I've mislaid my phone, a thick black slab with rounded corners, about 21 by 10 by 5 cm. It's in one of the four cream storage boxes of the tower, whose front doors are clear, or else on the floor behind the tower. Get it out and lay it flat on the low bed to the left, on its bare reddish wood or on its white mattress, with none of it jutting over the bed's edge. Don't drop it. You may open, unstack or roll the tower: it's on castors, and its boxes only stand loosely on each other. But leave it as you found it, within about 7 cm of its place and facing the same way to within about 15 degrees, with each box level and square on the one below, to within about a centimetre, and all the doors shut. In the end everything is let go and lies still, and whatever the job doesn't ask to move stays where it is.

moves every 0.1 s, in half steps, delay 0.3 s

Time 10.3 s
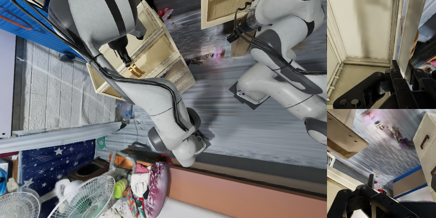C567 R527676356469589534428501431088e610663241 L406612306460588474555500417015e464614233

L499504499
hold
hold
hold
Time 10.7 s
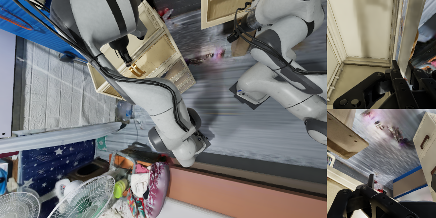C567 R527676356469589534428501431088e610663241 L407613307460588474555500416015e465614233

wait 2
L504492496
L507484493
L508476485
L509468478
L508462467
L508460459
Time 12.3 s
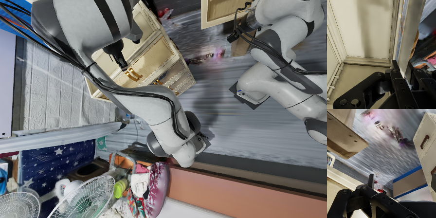C567 R527676356469589534428501431088e610663241 L407606299460588475556501417015e464612229

L507494493
L504494496
L503494497
L500496500
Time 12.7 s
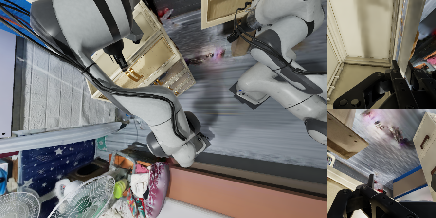C567 R527676356469589534428501431088e610663241 L408606299461588474555501417015e464612229

hold
hold
hold
hold
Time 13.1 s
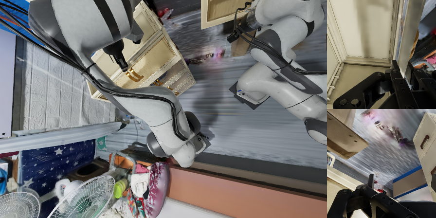C567 R527676356469589534428501431088e610663241 L408605298461588474555500416015e464612229

hold
hold
hold
hold
hold
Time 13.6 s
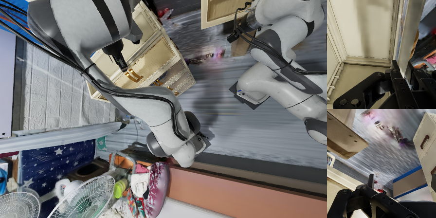C567 R527676356469589534428501431088e610663241 L408605298461588474555500416015e464612229

hold
hold
hold
hold
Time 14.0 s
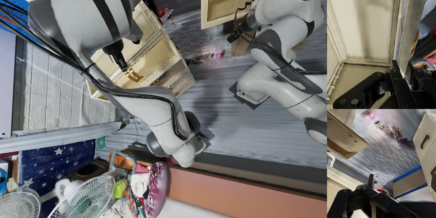C567 R527676356469589534428501431088e610663241 L408605298461588474555500416015e464612229

L492500490
L482500481500502500490
L463502461500506500490
L445504445500510500490
L432510435499512499490
L425518434500514497490
L426526441497514497490
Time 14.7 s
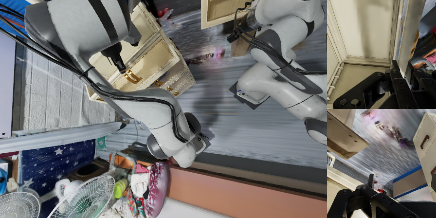C567 R527676356469589534428501431088e610663241 L405603293460588475554501416015e465611225

L426528441497514500490
L432526438496514502490
L439522436497514503490
L442522433497514503490
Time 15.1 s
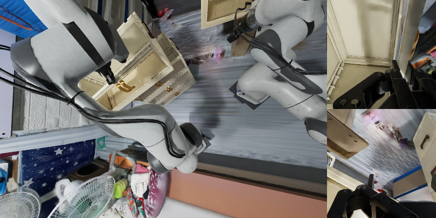C567 R527676356469589534428501431088e610663241 L394602283461589478549500413015e467608216

L444522433499514501490
L446524437501514501490
L445528439503514500490
L443530440503514500490
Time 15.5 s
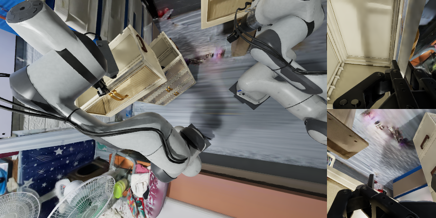C567 R527676356469589534428501431088e610663241 L384602274459589479545499411015e470608211

L444530443501514499490
L444532443503514497490
L442532445503516497490
L444532449504516498490
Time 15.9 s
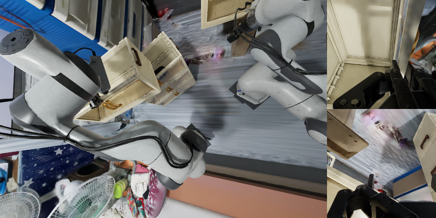C567 R527676356469589534428501431088e610663241 L375602262457588480540499409015e473608207

L441532449504516498490
L441532449504516498490
L444532452506516497490
L443532453506518497490
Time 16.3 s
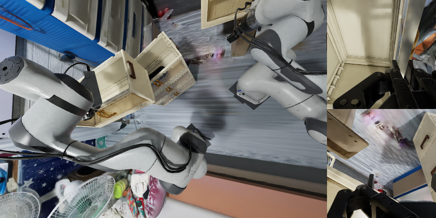C567 R527676356469589534428501431088e610663241 L365602251456588481536498407015e474608205

L441532455506518497490
L442532460506518497490
L440534462506518497490
L437534465506518497490
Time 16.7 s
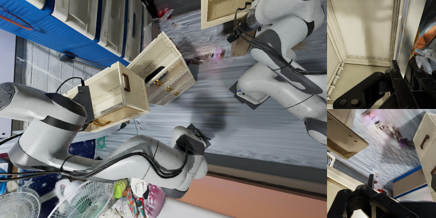C567 R527676356469589534428501431088e610663241 L356602240455588484531498405015e473608202

L436536469507518495490
L432536471507518495490
L429536471507518495490
L430538476508518494490
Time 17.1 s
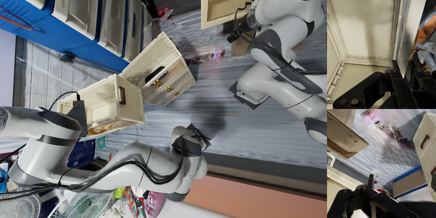C567 R527676356469589534428501431088e610663241 L347602228454587485526497403015e472607200

L428542478508518494490
L427546479508520494490
L430548485510520495490
L432556489510520495490
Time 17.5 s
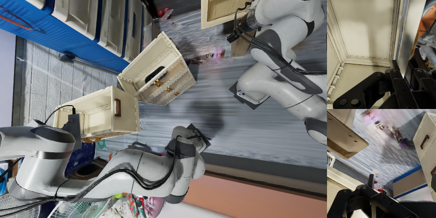C567 R527676356469589534428501431088e610663241 L338602217453587487521496402015e468606199

L433566493511520494490
L436572499511518494490
L441588503511518494490
L447600508513518495490
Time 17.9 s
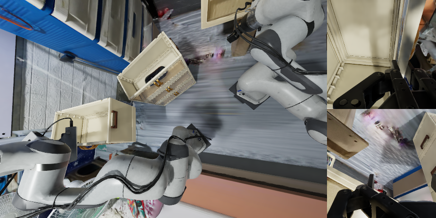C567 R527676356469589534428501431088e610663241 L329605206453587488516495401015e464605197

L452604514513516495490
L463614523513516495490
L470622530513514495490
L478622536513514495490
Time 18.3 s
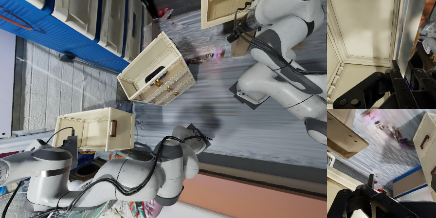C567 R527676356469589534428501431088e610663241 L320612197453588490511495401015e461605196

L486628542514512494490
L492632547514512494490
L500630551515510495490
L507634555514510497490
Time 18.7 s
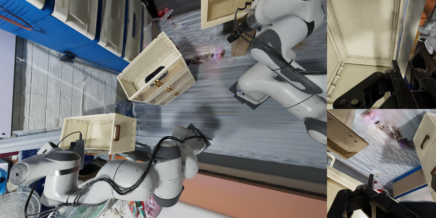C567 R527676356469589534428501431088e610663241 L314624192453588491508494400015e460605195

L513634557514508497490
L518632560514508497490
L525632558514508497490
L527632557514506497490
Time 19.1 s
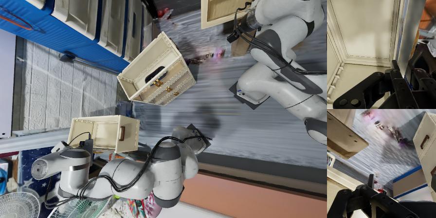C567 R527676356469589534428501431088e610663241 L311638190453588492506494400015e460605194

L531626555514506497490
L532628554514506497490
L532628554513506495490
L532626554513506495490
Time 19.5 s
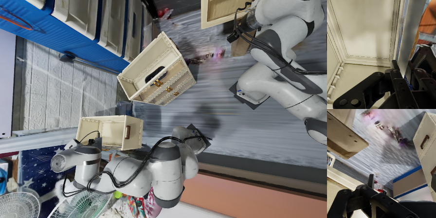C567 R527676356469589534428501431088e610663241 L309655191453588493505494400015e460605194

L532628554511504497490
L528630552511504497490
L526628551511504497490
L525630550510504495490
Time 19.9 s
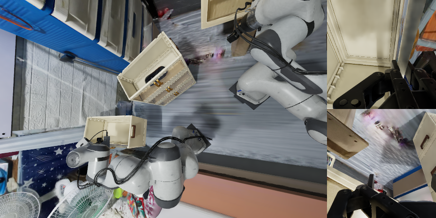C567 R527676356469589534428501431088e610663241 L310667191453588494504495400015e460605194

L526630548510504495490
L526626548510504495490
L529626548510504495490
L529628548508502494490
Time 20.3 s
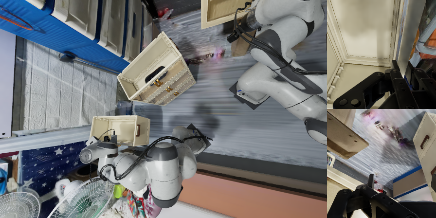C567 R527676356469589534428501431088e610663241 L310681191452588495503496400015e457605194

L530624547508502494490
L532626548508502494490
L532626545508502494490
L535622545508502494490
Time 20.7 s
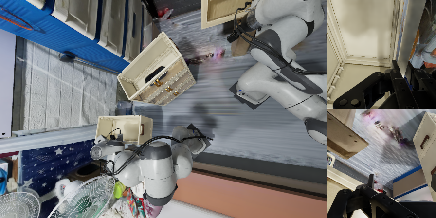C567 R527676356469589534428501431088e610663241 L309696191452588496503496400015e451604194

L535622545508502494490
L536624544508502497490
L537620545508500497490
L539622543510500495490
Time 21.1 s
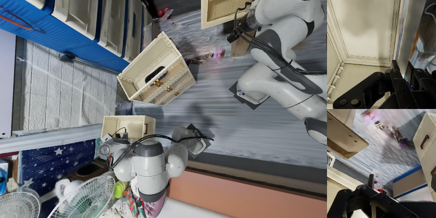C567 R527676356469589534428501431088e610663241 L308710191453588496502496400015e442605195

L542622543508498494490
L542618543508500494490
L543618542507498495490
L543620539505498494490
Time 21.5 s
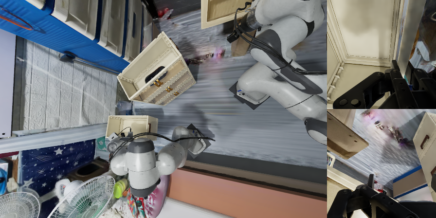C567 R527676356469589534428501431088e610663241 L308725192452588497501497400015e432606196

L546616536505498494490
L547618529505498494490
L544616523505498494490
L541610524505498494490
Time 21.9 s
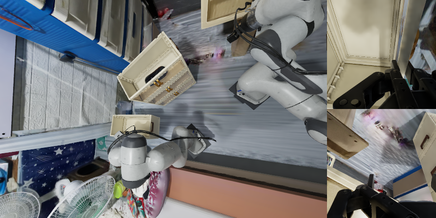C567 R527676356469589534428501431088e610663241 L307739194452588497501498400015e419610198

L540608528504498493490
L538602535504500493490
L539592538504500493490
L540580539505500494490
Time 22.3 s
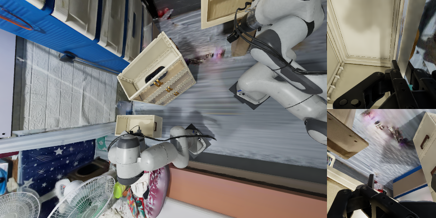C567 R527676356469589534428501431088e610663241 L308754192452588498502498400015e406616195

L541556538505500494490
L544544538505500494490
L546536536505500494490
L549532539504500496490
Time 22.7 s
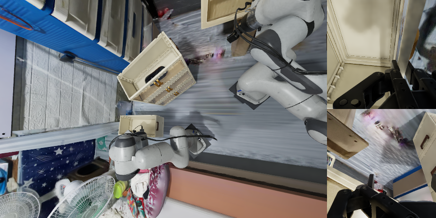C567 R527676356469589534428501431088e610663241 L307766192452588497502498400015e396624193

L550532540504500493490
L553532540504500493490
L553530540504500493490
L553530540504502493490
